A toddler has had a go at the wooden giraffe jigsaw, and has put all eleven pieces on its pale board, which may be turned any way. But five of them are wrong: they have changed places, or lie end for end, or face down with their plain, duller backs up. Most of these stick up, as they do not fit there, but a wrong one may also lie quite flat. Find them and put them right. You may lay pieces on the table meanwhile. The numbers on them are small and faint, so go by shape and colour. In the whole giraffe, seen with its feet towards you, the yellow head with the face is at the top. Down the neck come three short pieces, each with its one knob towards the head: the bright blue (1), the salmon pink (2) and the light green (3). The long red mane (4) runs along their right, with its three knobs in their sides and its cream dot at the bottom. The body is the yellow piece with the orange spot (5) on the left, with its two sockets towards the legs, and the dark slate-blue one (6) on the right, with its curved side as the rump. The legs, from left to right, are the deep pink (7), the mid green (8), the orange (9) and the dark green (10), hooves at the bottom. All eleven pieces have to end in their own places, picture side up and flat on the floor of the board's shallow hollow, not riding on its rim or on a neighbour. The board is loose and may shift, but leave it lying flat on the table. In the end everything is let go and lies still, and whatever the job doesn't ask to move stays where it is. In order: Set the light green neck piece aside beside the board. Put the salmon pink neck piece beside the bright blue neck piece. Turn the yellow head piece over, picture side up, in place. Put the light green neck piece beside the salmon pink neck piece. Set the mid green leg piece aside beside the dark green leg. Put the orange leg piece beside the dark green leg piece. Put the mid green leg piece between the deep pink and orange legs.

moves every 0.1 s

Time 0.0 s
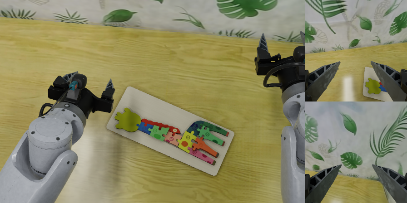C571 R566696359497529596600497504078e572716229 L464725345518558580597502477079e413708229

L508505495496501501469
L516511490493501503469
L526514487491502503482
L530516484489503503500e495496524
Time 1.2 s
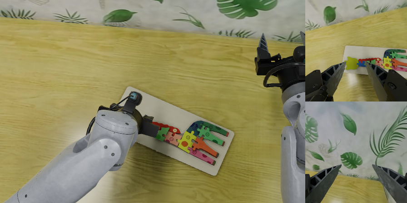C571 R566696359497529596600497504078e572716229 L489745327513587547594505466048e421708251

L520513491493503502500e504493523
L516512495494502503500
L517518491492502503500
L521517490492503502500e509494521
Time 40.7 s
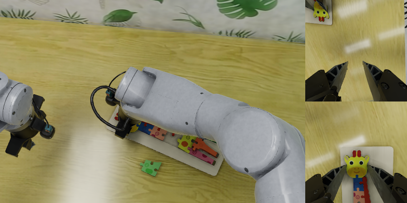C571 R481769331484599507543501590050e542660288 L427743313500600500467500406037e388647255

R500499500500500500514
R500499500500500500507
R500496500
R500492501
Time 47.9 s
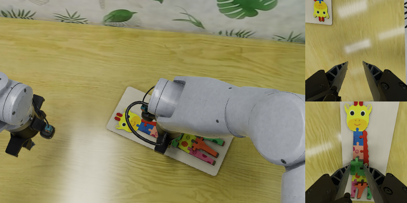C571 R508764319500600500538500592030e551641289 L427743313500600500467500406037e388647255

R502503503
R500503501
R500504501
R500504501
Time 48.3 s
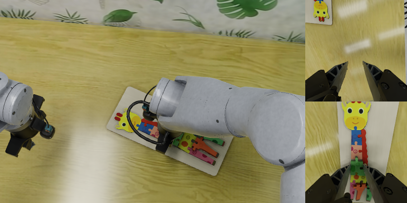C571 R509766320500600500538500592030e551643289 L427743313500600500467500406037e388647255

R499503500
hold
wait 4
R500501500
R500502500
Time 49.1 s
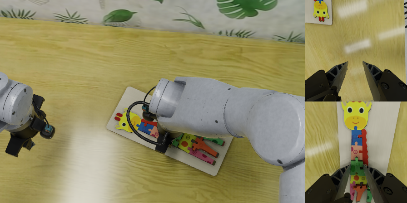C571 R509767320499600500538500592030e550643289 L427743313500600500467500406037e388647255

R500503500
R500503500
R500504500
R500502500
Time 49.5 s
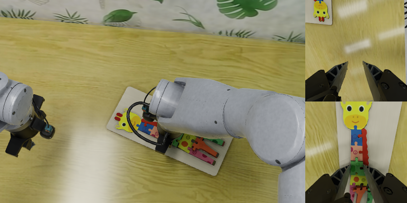C571 R509768320499600500538500592030e550644289 L427743313500600500467500406037e388647255

hold
hold
hold
R500500500500500500514
R500499500500500500507
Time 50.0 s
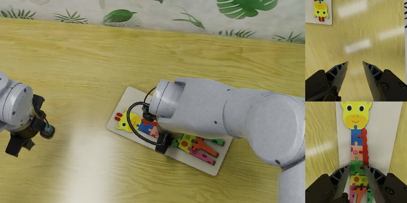C571 R509768320499600500538500592035e550644289 L427743313500600500467500406037e388647255

R500496500
R500492500
R500494501
R499497501
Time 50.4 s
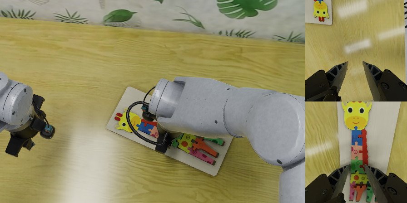C571 R509766320500600501538500593036e550643289 L427743313500600500467500406037e388647255

hold
hold
R506492500500501500488
R512484500501502500488
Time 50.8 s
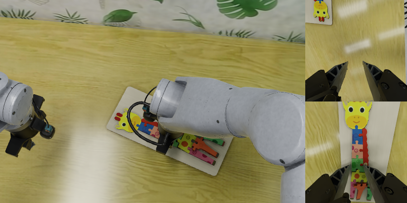C571 R510765320500600501538500592028e552641288 L427743313500600500467500406037e388647255

R524485502504503501494
R533489501505504502500
R535492499503505501500
R533496500503505501500
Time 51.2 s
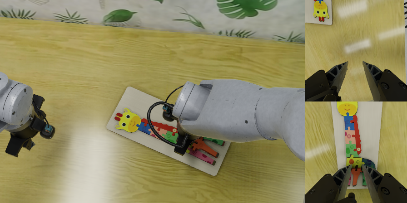C571 R522761320498600507543495590025e562635287 L427743313500600500467500406037e388647255

R529500501504504501500e529499495
R527502500503503500500e526502495
R520502499501503501500
R515502499501503501500
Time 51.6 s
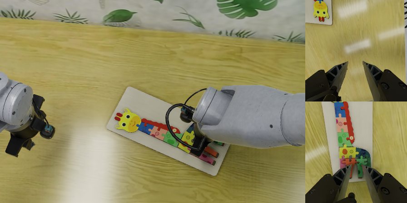C571 R530761320498599510546492588025e570635285 L427743313500600500467500406037e388647255

R513504500
R510505500
R508506501501501500500
R507507500
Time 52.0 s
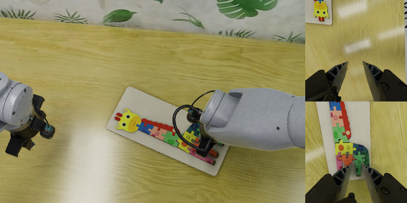C571 R534763320498599512548490587025e572636284 L427743313500600500467500406037e388647255

R506506500
R507506500501501500500
R506505500
R504503499
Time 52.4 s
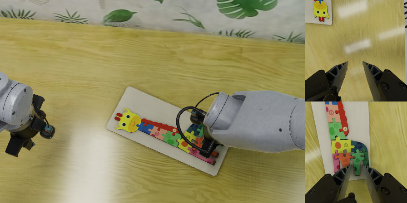C571 R536765320498599513548489587025e573637284 L427743313500600500467500406037e388647255

R501501499
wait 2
R501504500
R501507501
R501507501
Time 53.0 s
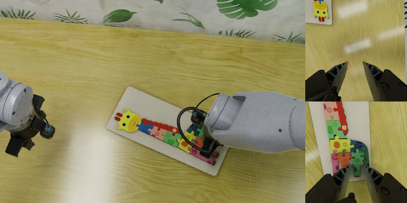C571 R537766320498599513549489587025e573638284 L427743313500600500467500406037e388647255

R500505500
R500505500
R500503500
hold
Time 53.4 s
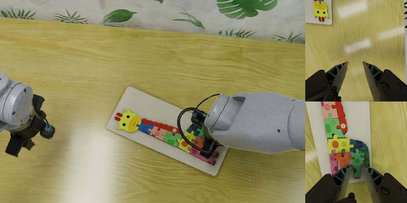C571 R537768320498599513549489587025e573639285 L427743313500600500467500406037e388647255

hold
hold
R499501500501500500483
R499500500501500500483
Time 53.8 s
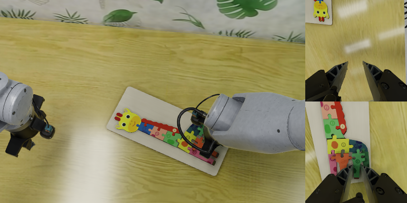C571 R537768321498599514549488587016e573639285 L427743313500600500467500406037e388647255

R499500499500500500492
R500500499499500500494
R500500499500500500494
R500500500500500500494
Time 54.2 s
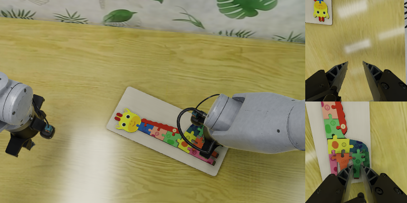C571 R537768320498599514549489587015e573639285 L427743313500600500467500406037e388647255

R500498500
R500496501
R500494501
R500494502
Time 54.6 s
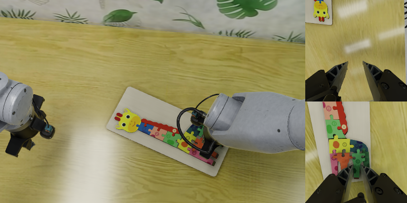C571 R536767320498599513548490587015e573638285 L427743313500600500467500406037e388647255

R500493502
R500492502
R504490511499500500490
R509488520497500500490
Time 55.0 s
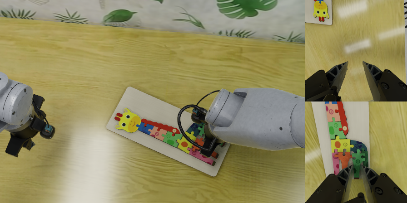C571 R537764321498599510548492587015e573637284 L427743313500600500467500406037e388647255

R514493530496501499490
R514500530496501498490
R512505526496500498490
R509505519496499499490
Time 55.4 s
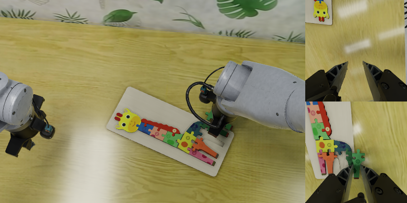C571 R542764331499600503548498588015e569639286 L427743313500600500467500406037e388647255

R506503513e498511502
R504506509500500499490e500511501
R502508506
R504508506499501499490
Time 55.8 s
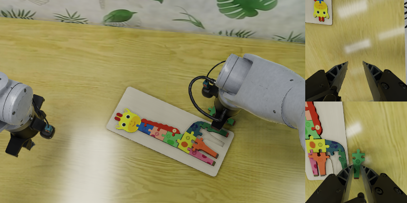C571 R544766334499600501548499588015e568644287 L427743313500600500467500406037e388647255

R502507505
R503506505499500500490
R503506504
R502506504
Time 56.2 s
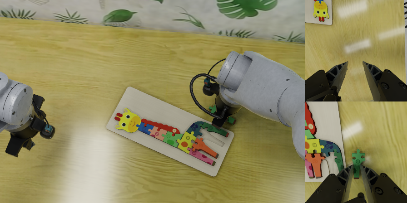C571 R545768336499600500549501587015e567647287 L427743313500600500467500406037e388647255

R501506501
R500503501
R501501501
hold
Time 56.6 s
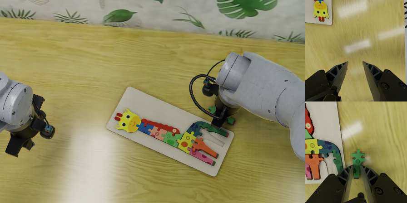C571 R545769336499600499549501587015e566648287 L427743313500600500467500406037e388647255

hold
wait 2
R501500501500500499514
R501499501500500499509
R500496500500500500505
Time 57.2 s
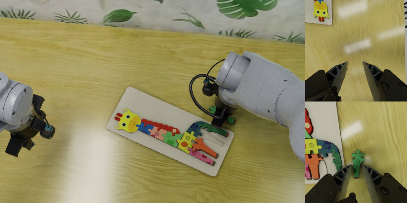C571 R545769336500600499548500587024e566648287 L427743313500600500467500406037e388647255

R500493500
R500494501
R500496501
hold
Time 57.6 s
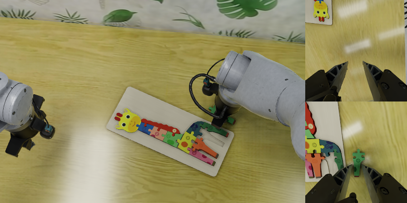C571 R545768336500600499548500588024e566646287 L427743313500600500467500406037e388647255

hold
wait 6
R498493496499500501500
R496486491498501502500
R491485481496502504500
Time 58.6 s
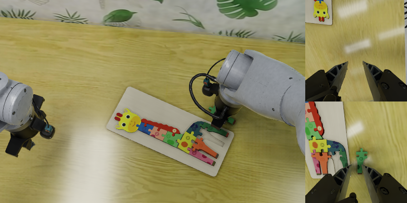C571 R543764333498600497549504587024e568643287 L427743313500600500467500406037e388647255

R487488473495502506500
R489491475495502506500
R490496478495502505500
R490500479495502505500
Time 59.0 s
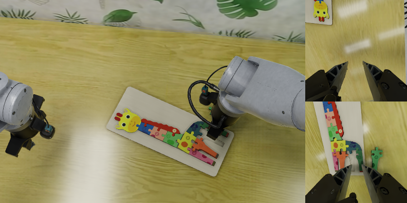C571 R538762323489599490551514585024e572640285 L427743313500600500467500406037e388647255

R490502479496502505500e514504496
R493501483497502504500e513505497
R494502486497501503500
R496504490
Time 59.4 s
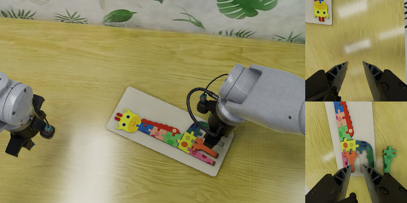C571 R535762317484598487552519583024e576640284 L427743313500600500467500406037e388647255

R496506492498501501500
R497506493
R497506494
R497505494499500501500
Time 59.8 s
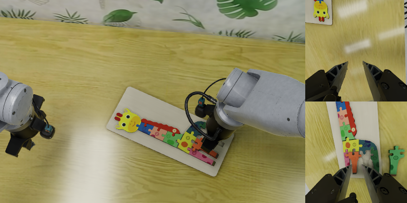C571 R534764315483597485553521582024e576642284 L427743313500600500467500406037e388647255

R497506493
R498505496
R498503498
R499501499
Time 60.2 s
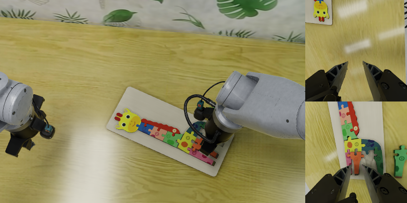C571 R533765313483597484553523582024e576643284 L427743313500600500467500406037e388647255

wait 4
R499503499
R499506498
R499507498
R499506499
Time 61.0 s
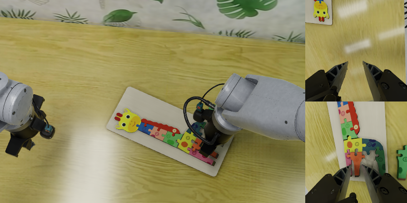C571 R533767313482597484553523582024e576644284 L427743313500600500467500406037e388647255

R499505499
R499503500
hold
hold
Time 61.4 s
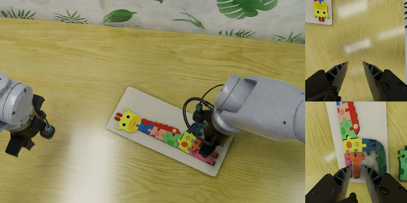C571 R533768313483597485553522582024e576645284 L427743313500600500467500406037e388647255

hold
hold
R500500500500500500485
R500500500500500500485
R500500500500500500492
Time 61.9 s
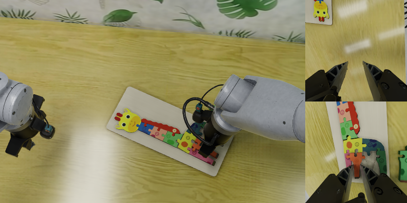C571 R533768313483597485553523582015e575645284 L427743313500600500467500406037e388647255

R500500500500500500494
R500500500500500500494
R500500500500500500494
R500498500
R500496501
R500494501
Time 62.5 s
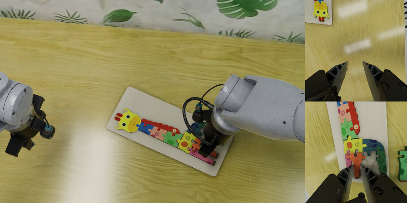C571 R532767313482597484552523582015e575644284 L427743313500600500467500406037e388647255

R500494501
R500493500
R500493501
R503488505503499497490
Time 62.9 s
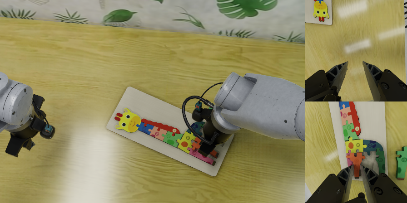C571 R532765313484597485552522583015e576642284 L427743313500600500467500406037e388647255

R505483508505498495490
R506488514509497492490
R507495516511497491490
R503499509507497494490
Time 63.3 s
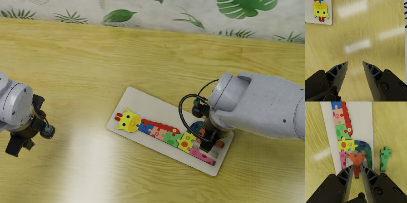C571 R535762318495600496551506586015e574638284 L427743313500600500467500406037e388647255

R502503505503498496490
R502506504503499497490
R502507503503499497490
R502507501
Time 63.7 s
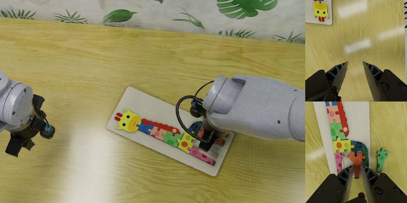C571 R536763320499600500550500587015e573639285 L427743313500600500467500406037e388647255

R501507501501499498490
R502506501
R501505500
R502504500
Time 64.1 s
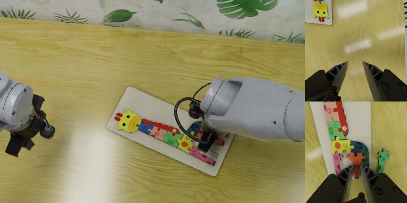C571 R536765320500600501549499587015e572640285 L427743313500600500467500406037e388647255

R502504500
R502503500
R502501500
hold
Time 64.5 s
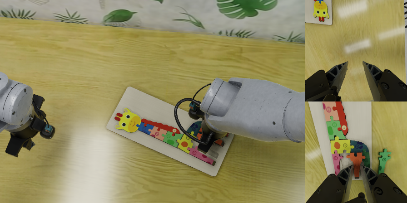C571 R536766320500600501549499587015e572641285 L427743313500600500467500406037e388647255

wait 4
R501501500
R501502500
R500502500
R500503500
R500504500
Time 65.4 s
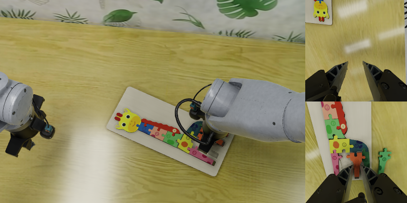C571 R536767320500600501549499587015e572642286 L427743313500600500467500406037e388647255

R500504500
R500504500
R500504500
R499503500
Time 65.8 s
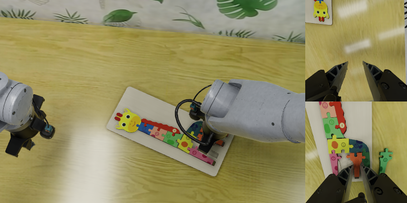C571 R537768320501600501549499587015e571643286 L427743313500600500467500406037e388647255

hold
hold
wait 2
R500500500500500500514
R500499500500500500506
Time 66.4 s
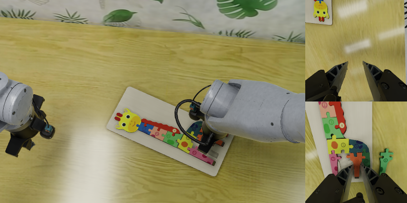C571 R536769320501600501549499587020e571643286 L427743313500600500467500406037e388647255

R500496500
R500492500
R500493500
R500497501
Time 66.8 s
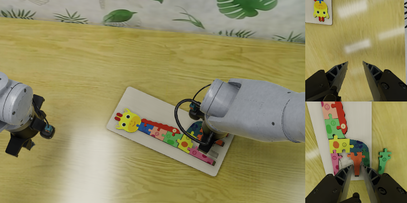C571 R536767320501600501549499587020e571641286 L427743313500600500467500406037e388647255

hold
hold
R504491505
R508483511
R515487521500501500500
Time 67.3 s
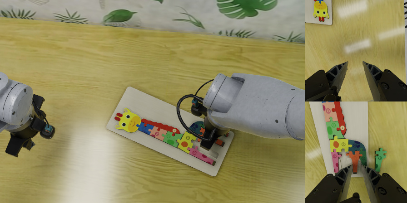C571 R538763322500600500549500587020e572640285 L427743313500600500467500406037e388647255

R519495524500502500500
R518499522
R514500516
R510501511
